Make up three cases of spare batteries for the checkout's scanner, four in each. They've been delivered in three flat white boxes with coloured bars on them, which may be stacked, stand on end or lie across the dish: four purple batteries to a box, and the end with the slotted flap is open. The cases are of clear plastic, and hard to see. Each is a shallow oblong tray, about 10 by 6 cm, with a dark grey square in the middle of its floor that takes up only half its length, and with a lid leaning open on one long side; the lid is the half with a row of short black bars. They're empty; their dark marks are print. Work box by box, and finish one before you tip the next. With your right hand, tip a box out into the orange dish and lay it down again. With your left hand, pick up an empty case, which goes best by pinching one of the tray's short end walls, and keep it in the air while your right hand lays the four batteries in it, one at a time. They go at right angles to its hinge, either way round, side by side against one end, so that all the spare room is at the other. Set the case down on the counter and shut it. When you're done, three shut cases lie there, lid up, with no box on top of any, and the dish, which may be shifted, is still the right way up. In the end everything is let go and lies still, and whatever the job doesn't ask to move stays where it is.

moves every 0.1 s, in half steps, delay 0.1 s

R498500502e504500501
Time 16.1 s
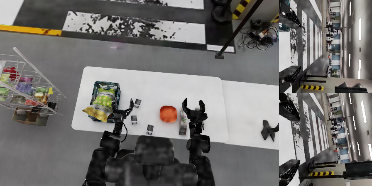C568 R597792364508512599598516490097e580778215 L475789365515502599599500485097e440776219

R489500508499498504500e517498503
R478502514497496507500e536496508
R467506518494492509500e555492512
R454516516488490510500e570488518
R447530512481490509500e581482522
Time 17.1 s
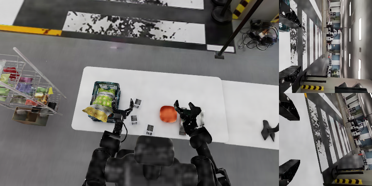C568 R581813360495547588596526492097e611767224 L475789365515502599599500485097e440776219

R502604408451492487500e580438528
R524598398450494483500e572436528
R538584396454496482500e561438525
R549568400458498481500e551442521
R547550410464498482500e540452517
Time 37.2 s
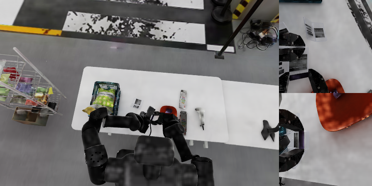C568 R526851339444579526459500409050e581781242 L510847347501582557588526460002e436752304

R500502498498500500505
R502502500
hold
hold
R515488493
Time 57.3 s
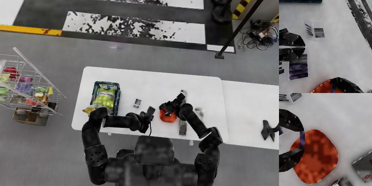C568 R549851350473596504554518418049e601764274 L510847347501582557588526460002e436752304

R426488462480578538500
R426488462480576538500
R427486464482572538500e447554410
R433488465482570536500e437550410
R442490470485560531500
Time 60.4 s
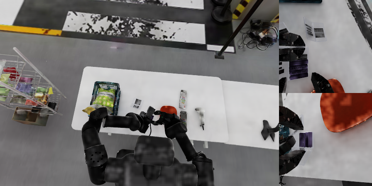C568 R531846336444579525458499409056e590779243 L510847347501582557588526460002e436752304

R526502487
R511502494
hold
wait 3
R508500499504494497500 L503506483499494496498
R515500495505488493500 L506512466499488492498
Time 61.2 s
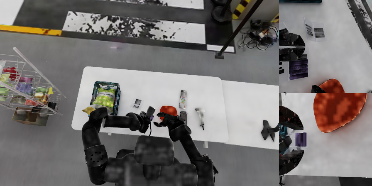C568 R535846335444579525460501408056e596777240 L510847347501582557589525462002e436753303

R531502490509478482500 L509522437496484489498
R539498489514468475500 L510528423495478485498
R550498485517458469500 L513532414493478483498
R558498481520450464500 L513532412493478485498
R560498483522448464506 L511532425493480485498
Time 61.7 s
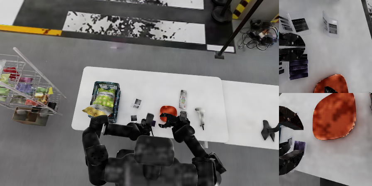C568 R546846331456588520492519402056e607771242 L513853330501583555597513479002e435761295

R560498481520450464506 L513534435493484483498
R561500479520450464507 L506532464495490485498
R562500481520450464500 L499532486496496489498
R562500481520450462500 L492524501499498494498
R560498481520450464500 L492518503
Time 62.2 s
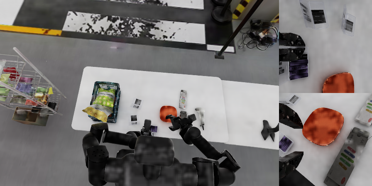C568 R563846326478595523543530415064e622760243 L516860321508585552599500485002e434767288

R557498480520450464500 L494512503500498500514
R562498481520450464500 L496506501500500500510
R559498479518450464506 L500502500500500500508
R561498479518452464506
R557498480520450464507
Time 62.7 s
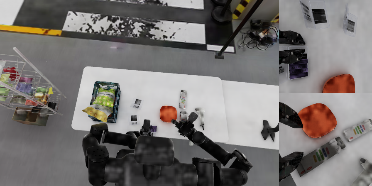C568 R578845322497594535584522450068e632748242 L515861321508585552599499486011e434767287

R559500477518450464500 L496502501
R552504474515458469500
R545504478513464473500
R529504481507474482500
R520504484504484489500
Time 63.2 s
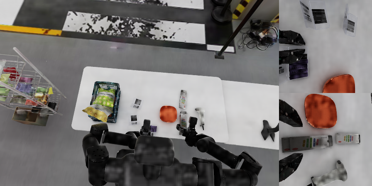C568 R591845319505587548599503485072e637739239 L515861321508585552599499486011e434767287

R509500494503492493500
R501502494
hold
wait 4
L500478500
L500456500
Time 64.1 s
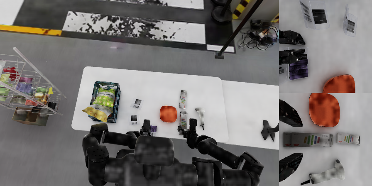C568 R592845318506587550599500488072e638737239 L514861321507585552599501486011e433766288

L514438485489502496500
L523434469476504492500
L536448451461504489500
L543466435449504487500
L543472433447506485494
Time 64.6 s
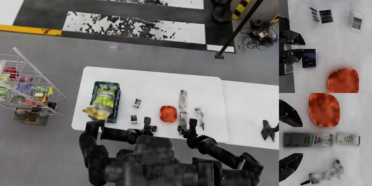C568 R592845318506587550599500488072e638737239 L519850309513596525598491485011e430762292

L538472440449506485494
L523488445468502490491
L509506448483500495500
L504532453489502498500
L501546473
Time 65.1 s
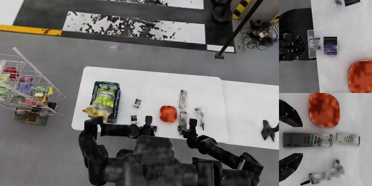C568 R592845318506587550599500488072e638737239 L524849294521598497597479486000e430761293

L499556492
L499558494
L501540506
L502524512
L506494519
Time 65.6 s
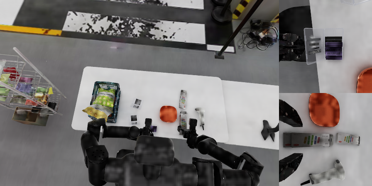C568 R592845318506587550599500488072e638737239 L524861295521598497597479486000e432763292

L506472523
L507462527
L507460527
L507464529
L510466533
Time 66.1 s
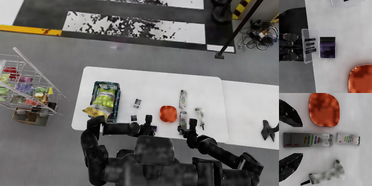C568 R592845318506587550599500488072e638737239 L525853301520598497597480486000e433760295

L510474547
L513480561
L512502569
L512520569
L507532552
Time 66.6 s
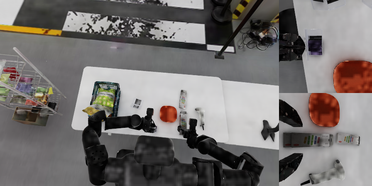C568 R592845318506587550599500488072e638737239 L527852314521598497597479486000e437757300

L503536538
L501524516
L499508508
L504498501
hold
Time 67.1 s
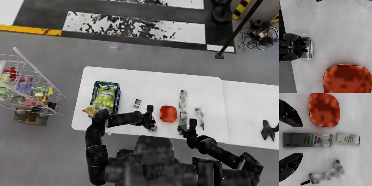C568 R592845318506587550599500488072e638737239 L527857319520598497597479487000e441757301

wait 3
L502506500
L500512500
L498510500
L498510498
L499510496
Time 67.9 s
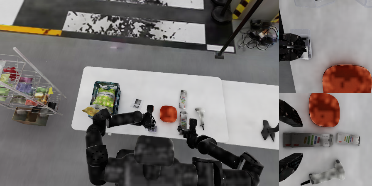C568 R592845318506587550599500488072e638737239 L528858319521598497597479486000e442757302

L497512496
L497514496
L500500500
L500500500500500500500
hold
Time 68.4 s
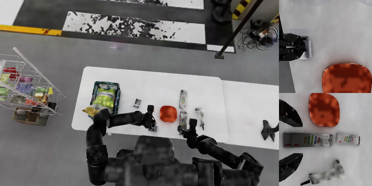C568 R592845318506587550599500488072e638737239 L529859319521598497597478486000e443757302

hold
L498488498
L498472498
L502450502
L505438505
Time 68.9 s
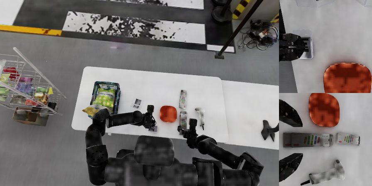C568 R592845318506587550599500488072e638737239 L528854319521598497597479486000e441756302

L505460505
L505484503
hold
hold
R501522508 L481490506504496501514
R503542516 L463482511509494504506
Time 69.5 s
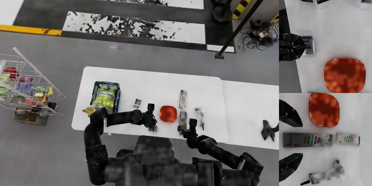C568 R592846319506586550599500488072e637739239 L527848320521598499597479487001e436754302

R505554517 L434476516516490507506
R507556517 L414472520520486509500
R506548509 L396482521524482510505
R504540501 L396492521524484510505
R504522499500500500472 L393500515523484512508
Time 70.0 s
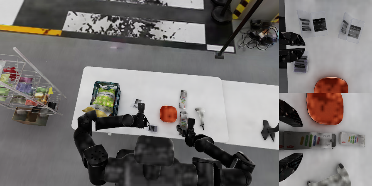C568 R592858322506586550599500488072e633746240 L504844327511597520599489496008e420752296

R504508499500500500472 L389502518524482512506
R504500501500500500478 L397514515522484510508
R504500499500500500491 L401528512521484513506
R502484500500500500491 L428530507516488509505
R502466500500502500491 L449528501509492504500
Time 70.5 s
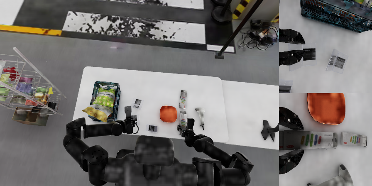C568 R592858321506587550599500489054e633747241 L480847333497591541600499509017e408750287

R475442498500504500490 L474516501
R452428494500506500490 L487508498
R419442488502506502490
R404462485502508502490
R386486478501510504490
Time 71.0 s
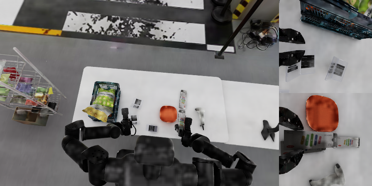C568 R580845320510586550598499482054e631749241 L477849333496591542599499511019e407750284

R386496478503510504490
R392514477501510504490
R400526475498510502490
R430530482500508500490
R453526486
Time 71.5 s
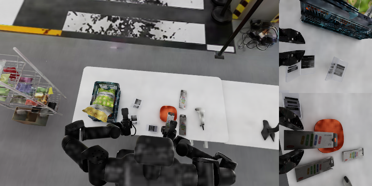C568 R555847315514585550596500474054e618764240 L476849333496591542599499511019e407750284

R482516491
R495506495e490508490
Re494504489
hold
hold
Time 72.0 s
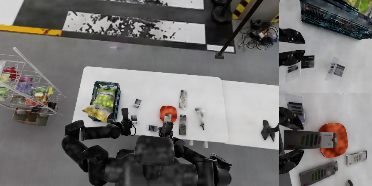C568 R553849314514586550596500473054e614767239 L476849333496591542599499511019e407750284

hold
hold
R498502502492502503490
R500502502485502505490
R504498511477500506490
R506498513473500507490
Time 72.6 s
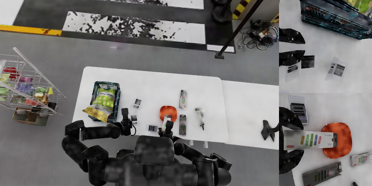C568 R552851312510592539596500473054e614767242 L476849333496591542599499511019e407750284

R512488522477502506490
R510484521481502506490
R506480519481500506490
R505480517479500506490
R508480521485500505490
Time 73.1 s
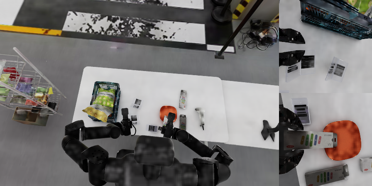C568 R553848314504598517596500473054e614765251 L476849333496591542599499511019e407750284

R507482519486500502490
R504490509492500501490
R502496510e504492513
Re505494507
R504500501
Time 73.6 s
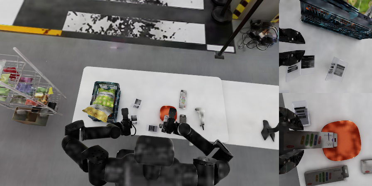C568 R553846316503599512596500473054e615764256 L476849333496591542599499511019e407750284

hold
hold
R502476500504500497490
R502452500509500496490
R509442537514498498490
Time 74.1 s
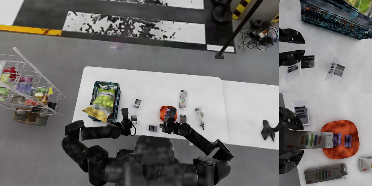C568 R554841317505599515596500473054e616762257 L476849333496591542599499511019e407750284

R521444573516498497490
R534458612520498496490e512470553
R540476623519496494490e506468558
R545490624519496493490
R539496625519496494490
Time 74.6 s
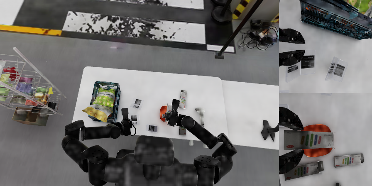C568 R561833342507595530597501476054e617758266 L476849333496591542599499511019e407750284

R536504622517496495490
R538510621517496495490
R534536610515498495490
R534562598513498496490
R526590577509498496490
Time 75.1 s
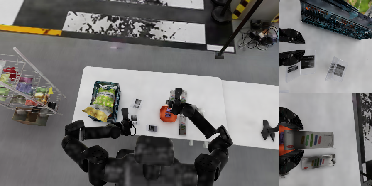C568 R569839371508589545598501481054e610756277 L476849333496591542599499511019e407750284

R524602565509500496490
R514596534
R510586510
R505560503
R502540500
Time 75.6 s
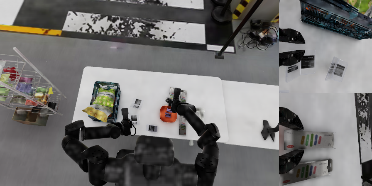C568 R573861380509587549598501481054e598760283 L476849333496591542599499511019e407750284

R500518502500500498515
R500506500500500498515
R498500502500500500512
R500500500500498500505
hold
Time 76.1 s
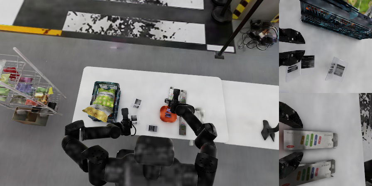C568 R573863380509587549598500481067e596760284 L476849333496591542599499511019e407751285

hold
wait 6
R500478500 L504512513
R500456498 L507524525
R485458460485504505500 L506534535
R471472418469506510500 L506540544
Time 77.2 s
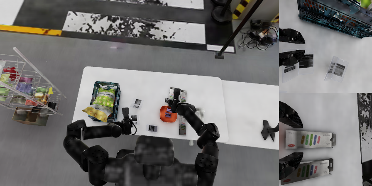C568 R572857376510589544598499480067e599759282 L478854336496591542599499511019e410752286

R461486395461506511500 L504536532
R463496387459508511500 L499528516
R464500389459508511495 L499526504
R468502392459506509495 L498526498
R476502423471504507495 L498514498498500502481
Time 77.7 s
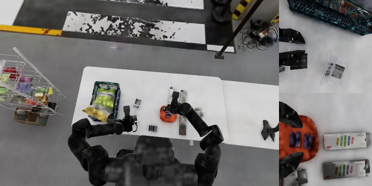C568 R563855348503600508597500474064e603759280 L479861341496591542599499511019e414755288

R481502449481504506500 L498504500498500502481
R491502473491504504500 L500500500500500500487
R494504491
R495502497 L500478502
L502458502
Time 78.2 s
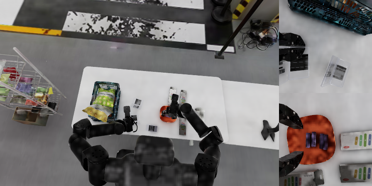C568 R561855342500600500596500473062e602760279 L478861340495591542599500511002e416755289

L539452511501518508498
L570458518503534516498
L602462526506546519498
L607468531506550523498
L597470529506546523498
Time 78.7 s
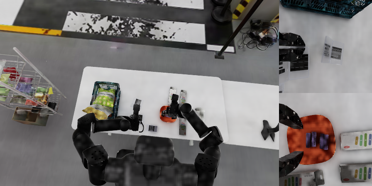C568 R561855341500600500596500472062e602761279 L496851343496589545597514481002e425753297

L582472528506540519498
L555482521502526514498
L537486516502516510498
L514494510501508506498
L505498505
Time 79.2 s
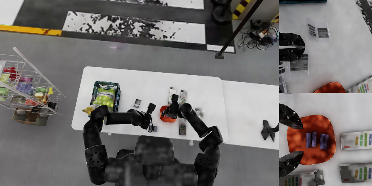C568 R561855341500600500596500472062e602761279 L510847347496588548589525461002e439751306

hold
hold
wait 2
R503514506
R504528509500504500500
R508532509
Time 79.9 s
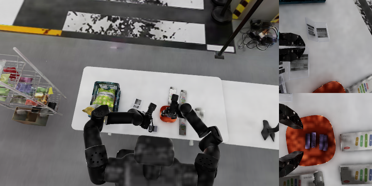C568 R561858342499600500596501471062e601761279 L510847348496588548588526461002e439750306

R505532507
R505526505
R504524501
R504512499500500498482
R504504499500500498482
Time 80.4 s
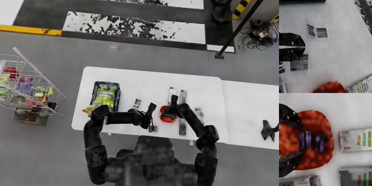C568 R561864343500600500595500470058e598761281 L510847348496588548588526461002e439750306

R502500502500500500486
R502500502500500500495
R502500500
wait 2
R502478500500500500506
R502456500
R494448501499516506500
